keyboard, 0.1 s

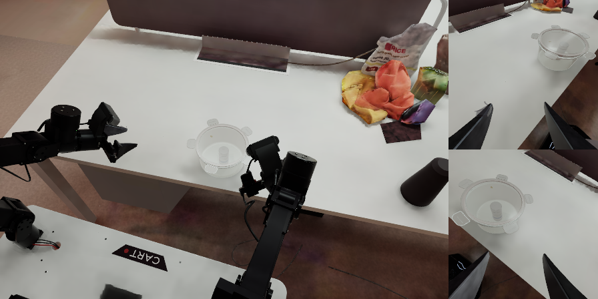R 104 685 438, -18 61 77, 93 -15 34, 71. L -281 703 554, 72 51 47, 57 -5 -82, 70. Camera 832, 0 81 59, 100 0 0

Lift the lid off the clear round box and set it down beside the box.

R> a2 f1 w10 k4 q5 l1 x10 L> d24 r1 w3 k1 e6 j3 x8
